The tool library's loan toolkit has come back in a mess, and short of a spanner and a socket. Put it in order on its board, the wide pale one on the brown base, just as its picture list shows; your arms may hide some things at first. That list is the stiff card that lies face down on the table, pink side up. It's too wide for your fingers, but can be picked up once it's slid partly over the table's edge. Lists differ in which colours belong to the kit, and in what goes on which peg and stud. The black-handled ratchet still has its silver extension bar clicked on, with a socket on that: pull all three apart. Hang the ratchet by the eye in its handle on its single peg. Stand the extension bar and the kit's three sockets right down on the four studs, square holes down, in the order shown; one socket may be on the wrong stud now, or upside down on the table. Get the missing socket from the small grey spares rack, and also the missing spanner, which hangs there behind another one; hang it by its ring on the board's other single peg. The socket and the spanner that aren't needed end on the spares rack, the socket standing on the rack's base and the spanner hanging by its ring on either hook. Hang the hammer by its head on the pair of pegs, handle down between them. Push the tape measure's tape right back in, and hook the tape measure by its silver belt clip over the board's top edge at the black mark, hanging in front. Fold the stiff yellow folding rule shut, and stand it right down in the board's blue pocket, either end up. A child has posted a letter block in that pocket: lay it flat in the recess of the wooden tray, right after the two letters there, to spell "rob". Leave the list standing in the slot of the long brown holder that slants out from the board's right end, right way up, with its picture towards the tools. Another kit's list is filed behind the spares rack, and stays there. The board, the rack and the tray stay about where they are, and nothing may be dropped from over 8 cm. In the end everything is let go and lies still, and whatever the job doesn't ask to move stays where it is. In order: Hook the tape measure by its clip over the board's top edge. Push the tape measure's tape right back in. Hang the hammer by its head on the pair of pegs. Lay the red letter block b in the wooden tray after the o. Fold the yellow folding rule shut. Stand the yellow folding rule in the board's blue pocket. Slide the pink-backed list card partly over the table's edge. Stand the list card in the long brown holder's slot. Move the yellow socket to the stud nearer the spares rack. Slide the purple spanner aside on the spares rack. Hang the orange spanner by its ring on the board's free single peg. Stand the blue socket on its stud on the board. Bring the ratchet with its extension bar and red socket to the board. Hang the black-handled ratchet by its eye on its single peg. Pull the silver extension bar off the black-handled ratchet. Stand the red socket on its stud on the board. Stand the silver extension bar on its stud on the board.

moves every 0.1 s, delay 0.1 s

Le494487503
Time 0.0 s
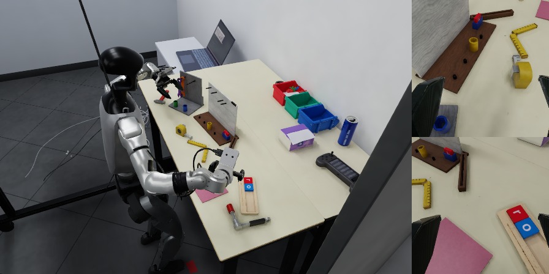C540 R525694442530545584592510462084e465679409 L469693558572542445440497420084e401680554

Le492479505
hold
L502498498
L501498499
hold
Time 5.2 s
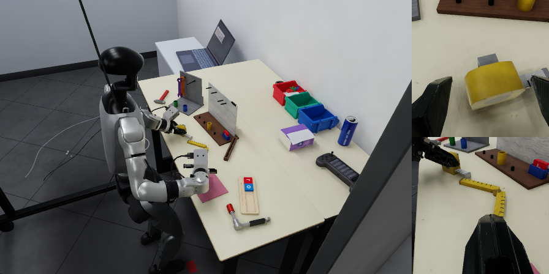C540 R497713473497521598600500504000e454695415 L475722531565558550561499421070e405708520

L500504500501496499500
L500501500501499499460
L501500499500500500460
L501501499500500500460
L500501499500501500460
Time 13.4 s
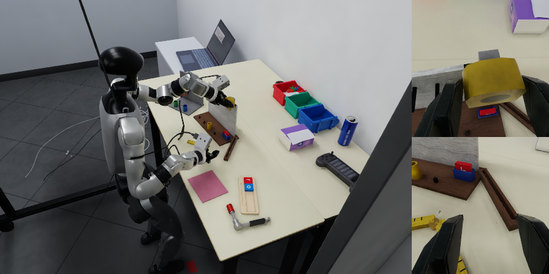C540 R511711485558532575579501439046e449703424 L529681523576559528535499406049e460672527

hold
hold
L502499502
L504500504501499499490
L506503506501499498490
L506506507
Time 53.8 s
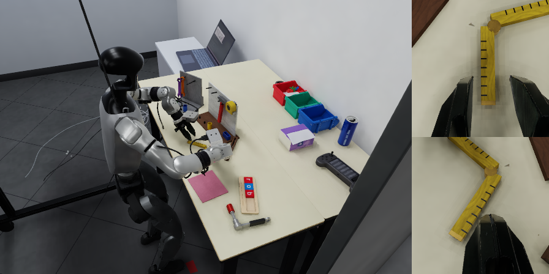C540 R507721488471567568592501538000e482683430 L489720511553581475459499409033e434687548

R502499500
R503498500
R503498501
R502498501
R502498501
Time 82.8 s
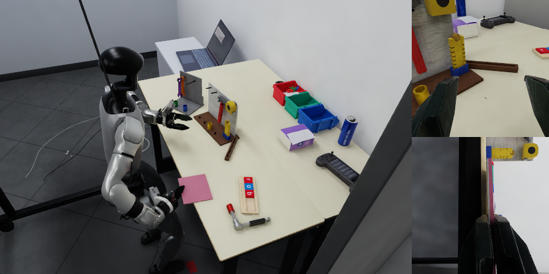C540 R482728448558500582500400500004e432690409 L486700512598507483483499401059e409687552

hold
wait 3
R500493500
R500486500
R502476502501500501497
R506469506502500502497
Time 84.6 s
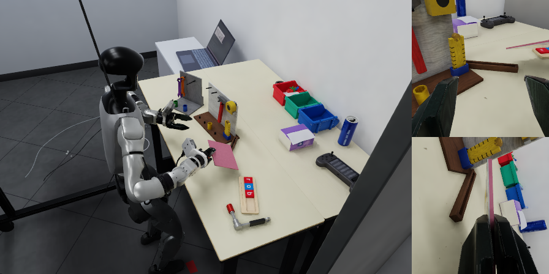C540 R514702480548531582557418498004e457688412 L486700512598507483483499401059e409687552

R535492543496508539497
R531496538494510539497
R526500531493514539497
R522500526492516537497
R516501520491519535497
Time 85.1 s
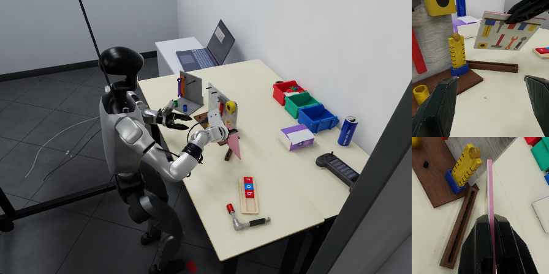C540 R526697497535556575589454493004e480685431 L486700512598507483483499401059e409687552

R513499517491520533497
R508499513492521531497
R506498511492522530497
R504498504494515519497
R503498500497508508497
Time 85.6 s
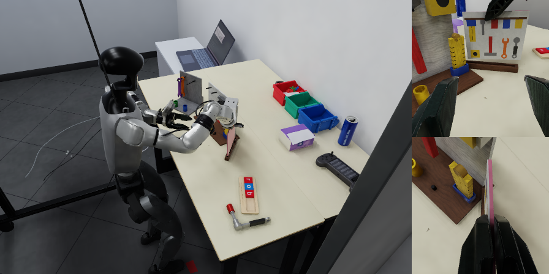C540 R530698505520579558595500468004e490672451 L486700512598507483483499401059e409687552

R503496499
R503491503
R503490504501499497497
R503490504501499497497
R503491503501499497497
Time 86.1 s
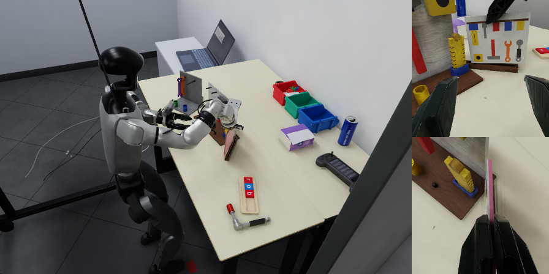C540 R530698504519580556594502465004e490670454 L486700512598507483483499401059e409687552

R502494502
R501497501
R501498501
hold
hold
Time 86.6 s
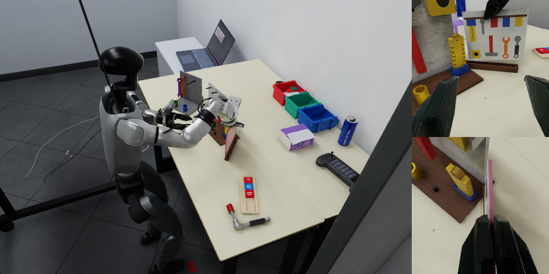C540 R531697505520579557594500466004e490669453 L486700512598507483483499401059e409686552

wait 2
R498496495500498501497 L502494501498500500500
R496492490501496501497 L504488503496500500500
R492484483503493503497 L507478505491501498493
R488479481506490505497 L509472506488502497493
R485475482514490510497 L509462508480504494487
R483472486522490514497 L508455510474506492491
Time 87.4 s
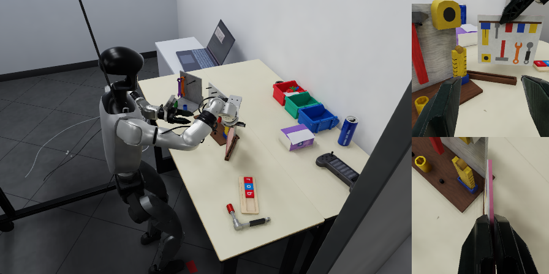C540 R529690497512577563596506474004e491667447 L489692514598502480481488403049e409684554

R486471496530493517497 L506453513469507490488
R490470504533496517497 L504454514467508488492
R493473510534498518497 L501458516466507486492
R494473513535498517497 L499462517467506487500
R496473514535498518497 L498466516470505487500
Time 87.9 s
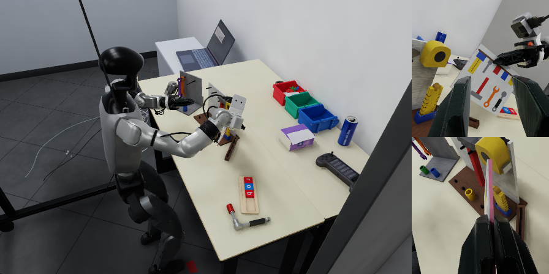C540 R525679498493543590592537490004e490670442 L490673519593475474464450421034e408682555

R497472515535498518497 L497469515473504488500
R497472514534498519497 L497477513478503490500
R496472514533497519497 L497482511483502492500
R496470513532496520497 L498489507490501495500
R496468512532496521497 L500494505496500497500
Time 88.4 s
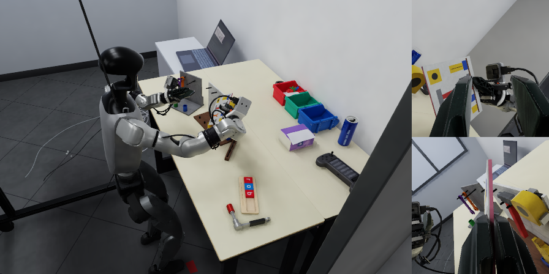C540 R523669505485498599581558513004e489674447 L488664523587456479453435440034e408684554

R495465511532495521497 L500498502
R494463511531494521497 L500499502e498505497
R495465509527494520497 L501499502
R495468507524494518497 L501499501
R496474504519495514497
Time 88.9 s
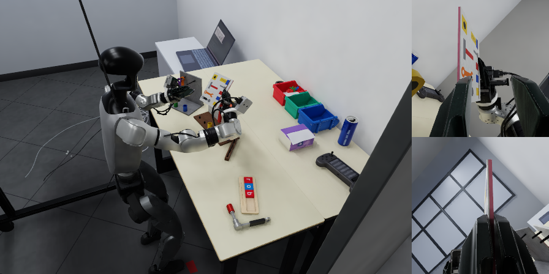C540 R521656511487454588559567545004e488677455 L488663523587454481452434442034e408686553

R496479503515496511497
R498487500509498507497e499503501
R498492499505498503497e500502498
R498496498
R498499500
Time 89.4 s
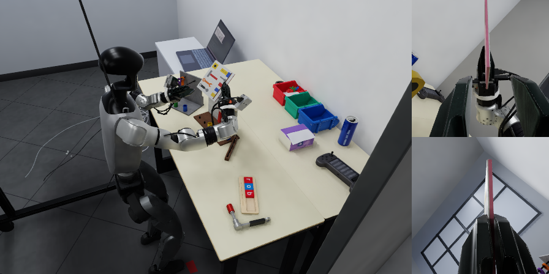C540 R521650512491439579549566556004e487678458 L488663524586454481452435442034e408686553

R497498500
R497498500
R498498499
hold
hold
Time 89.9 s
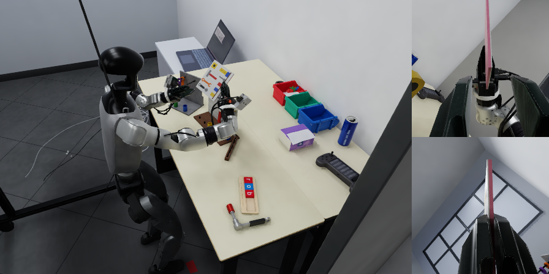C540 R521650512490438578549565558004e487678458 L488663524587454481452434442034e408686553

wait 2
L505497499
L510495498
L518491495
L523490494
L524491493
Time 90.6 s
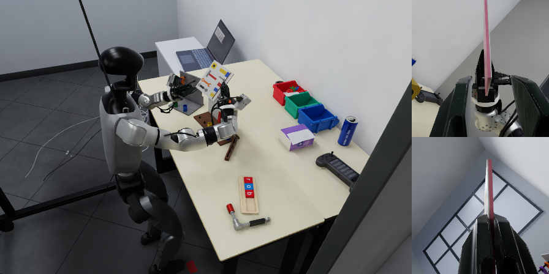C540 R520650512490438578549565558004e487678457 L492660522586453481451435441034e412687553

L522493495
L518495496499500503500
L515496497
L509499499
L504500500
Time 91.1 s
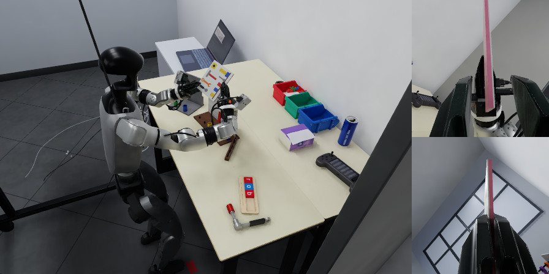C540 R520650512490438578549565558004e487678457 L500657520586454480452435441034e421688552

L502500500499500501466
L501500500499500500466
L501499499499501500479
hold
hold
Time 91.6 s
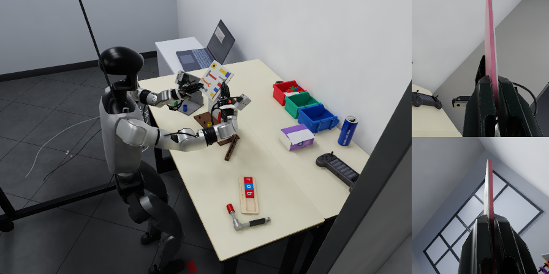C540 R520650512490438578549565558004e487678457 L500657520587454480452434442004e422688552

hold
hold
hold
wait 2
R500500501500500500527
R499500501500500500527
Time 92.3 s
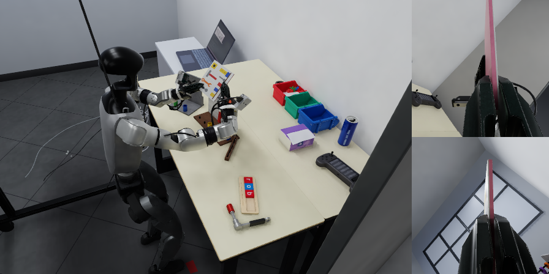C540 R521650512490438578549565558007e487678457 L501657520587454480452434442004e422688552

R500501501500500500520
L498498499
R502501500 L498499499
L498499499
hold
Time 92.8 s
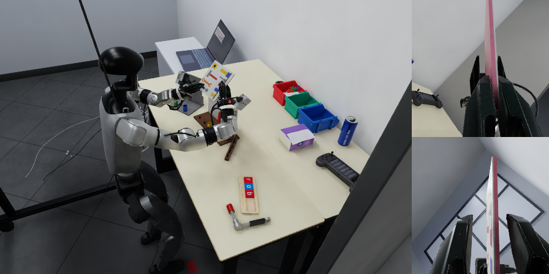C540 R520650512490438578548565558029e487678457 L501657520587455481453434442004e422687552

R501504494
R502509489
R502516479
R503521474499500499500
R498522467492503490505 L496505501506503500497
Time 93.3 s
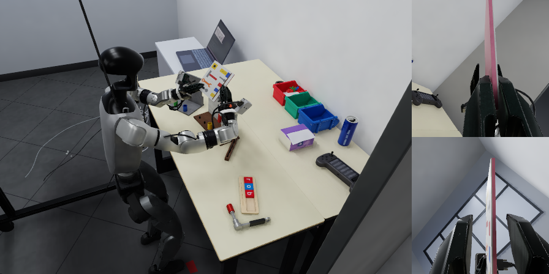C540 R521653507490438578549565558029e487679454 L501657520587455481452433442004e421687552

R493519465485507482505 L492511502512506501497
R485516466479507474500 L487521504521512503497
R482513470477506472500 L485528504526515504497
R480514475475504472500 L484532504530518505497e479473510
R479517479474502473500 L484533503531519505497e487478506
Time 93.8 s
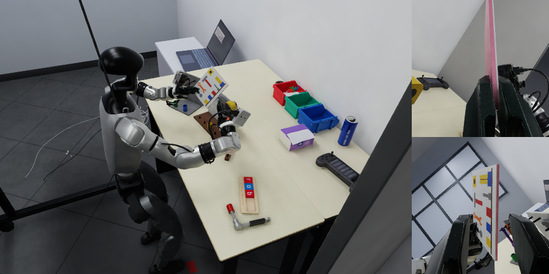C540 R518661492484465592573559535033e485683440 L495664521583465456444451434004e414678557

R478518484473500473500 L485534502532518505497
R478520487472498474500 L486535501534518504497
R477521492473496474500e495484472 L488535499534518504497
R477522496473494474500e495482475 L489538499534518505497
R475522502474492475500 L491539498534517505497
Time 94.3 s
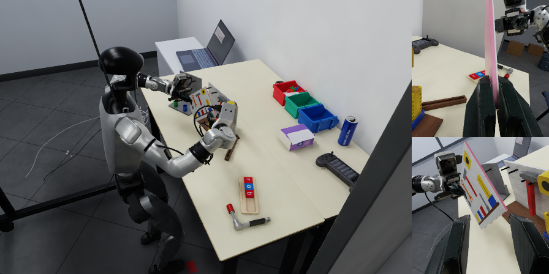C540 R508670486477519595593532516033e483677427 L488679519563502422423484438004e413670559

R473522506475490475500 L492539497534517505497
R474523510476489474500 L494537496533515505497
R476524512476488474500 L495536495531514505497
R479522514479489477500 L497529496525511504497
R482520513482490480500 L498523496519509504497
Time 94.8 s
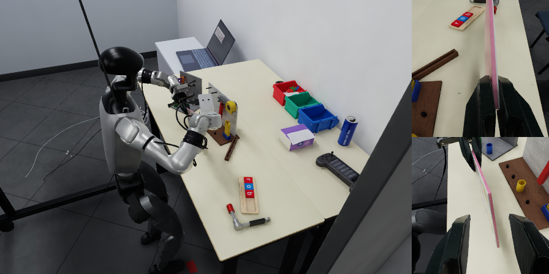C540 R496678491474556578596505528033e484671425 L485692515543540419411504455004e419667559

R488516510487493485500 L500513499510504503497
R492513509491494489500 L501506501504501501497
R498508505496498494500 L502501502
R502503502 L503499501
R504499500 L503498501
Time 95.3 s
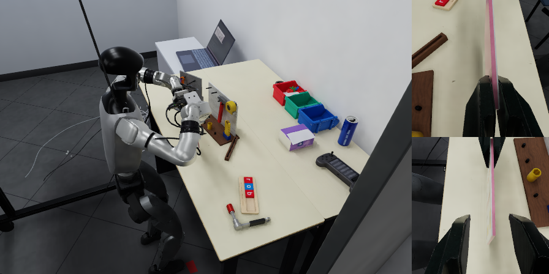C540 R490684495478573564591492540033e487667429 L484697514536552422408507462004e422667559

R505498500 L503498501
R505498500 L502498501
R505498500 L502499502
R504498500 L501499501
R503499500
R502499501
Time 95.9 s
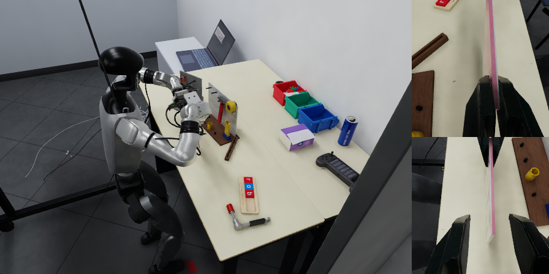C540 R490683494479573565592492539033e487667429 L484697515536552422408507462004e422667559

hold
hold
hold
hold
R499504504
R498508508
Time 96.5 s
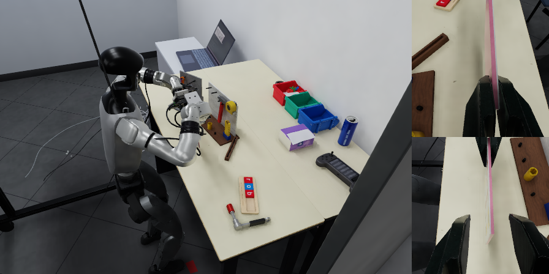C540 R491683495479573566592492538033e487668430 L484697515536551422408507462004e422667559

R496515514
R495521516
R495523517
R496522515
R497517512
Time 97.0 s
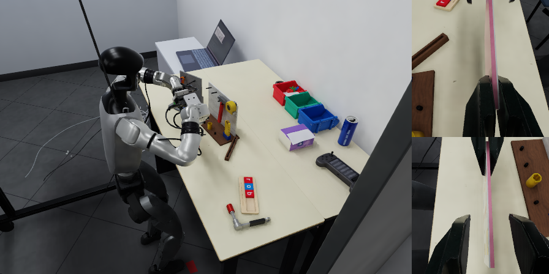C540 R489690502479572566592491539033e488672434 L484697515536551422408507462004e422667559

R498514509
R499509505
R499506502
R499503500499500500466
R498502499499500500466
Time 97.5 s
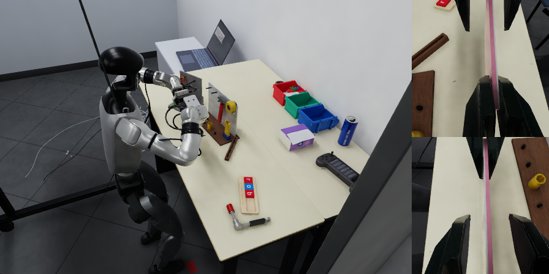C540 R489693505480573566592491538021e488674437 L484697515536551422408507462004e422667559

R498502499499500500479
hold
hold
hold
hold
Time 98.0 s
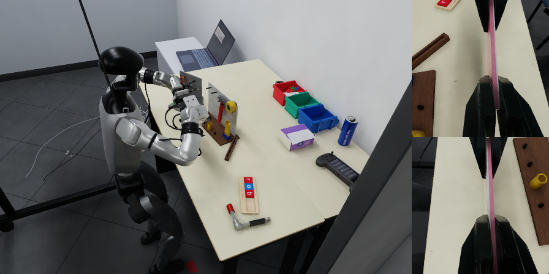C540 R488693504480573565592492538004e488674437 L484697515537551422408507461004e422667559

hold
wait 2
L501499500500500500527
L501499500500500500527
L501500500500500500520
R499497501
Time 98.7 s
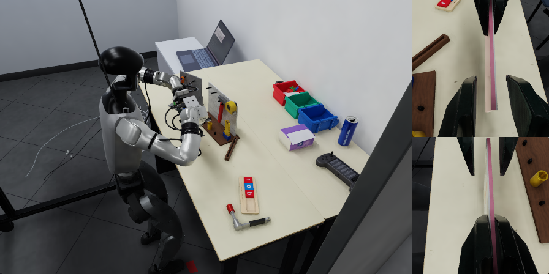C540 R489694504481574565593492537004e488674437 L484697515537551422408508462028e422667559

R499497501
R500497501
R500498501
R500498501 L497497505
L495494509
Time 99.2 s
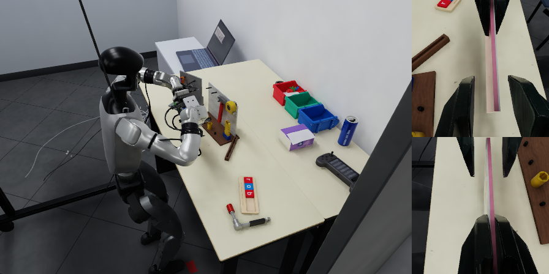C540 R488694504480573565592492538004e488674437 L484697515536551422408507462030e421666559

L492488517
L489484522
R507500498500503500497 L492492517495495498508
R514501496500506501497 L495501508491491495508
R525501491501511501497 L500508497486484491515
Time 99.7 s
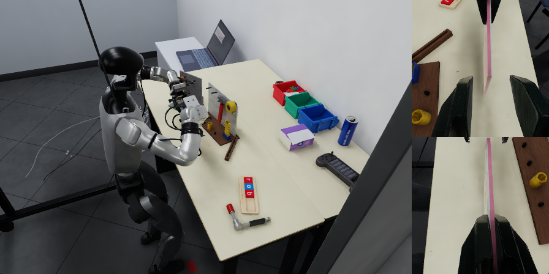C540 R490694504481573566593492536004e488674436 L480695522540548422410505457037e415664560

R533502487501515502497 L504507492484478487511
R544501480501521502497 L505502492483474486515
R551500476501525503497 L505497494484472486510
R556500474501529503497 L504493497487470488509
R557500476502530503497 L503492498488469490500
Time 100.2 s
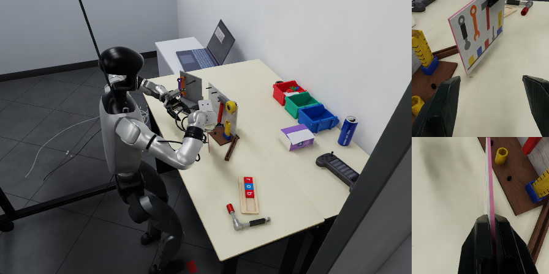C540 R505694498496571570599495511004e487674433 L481698521572526435432505427056e407668558

R553503486503529502497 L501494498491469494500
R549506495504527502497 L500497498493468497500
R536508507504521502497 L498498496496480499500
R529507512503516501497 L496500495498492500500
R519505513502510500497 L496502497
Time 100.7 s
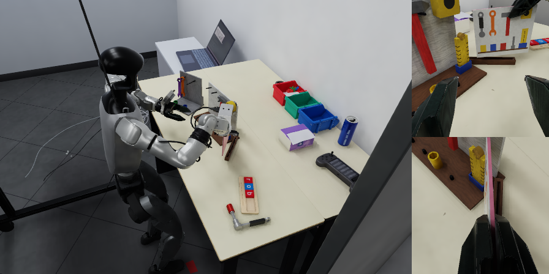C540 R524696496519568571597500474004e487677436 L483696522594514469469499405059e402672557

R515504511502508499497 L496503496
R509502506501504498497 L496502496
R505500503 L496502496
R503498499 L497501496
R502498500 L499500497
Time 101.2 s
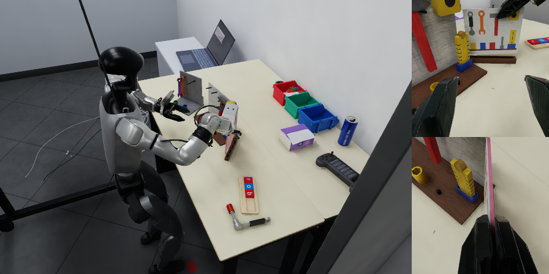C540 R529698500524566571594502466004e487678441 L482697521594514469469499405059e402673557

R501498500
hold
hold
hold
hold
hold
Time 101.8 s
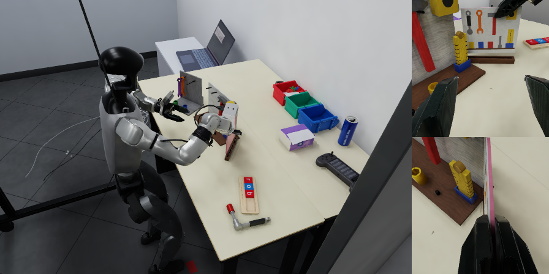C540 R529697500525566571594500466004e488678441 L482697521594514469469498405059e402673556

hold
R503502502497500501497
R506503504495500501497
R505508504496501502497
R501512503497500502497
R499509501
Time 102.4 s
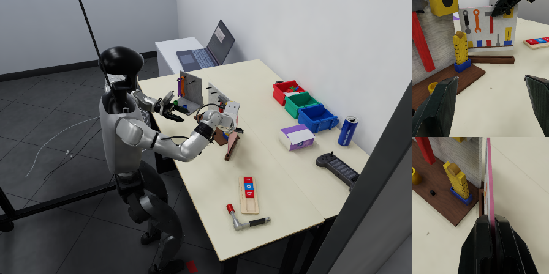C540 R531697501526568568594499466004e488676443 L482697521594514469469499405059e402673557

R500507500
R499504501
R499504500
R498503500
R498503500
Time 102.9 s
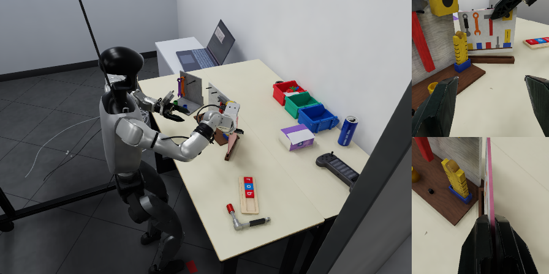C540 R531698501526569568594498466004e488676444 L482697521594514469469498405059e402673557

R499503500
R499502500
hold
hold
hold
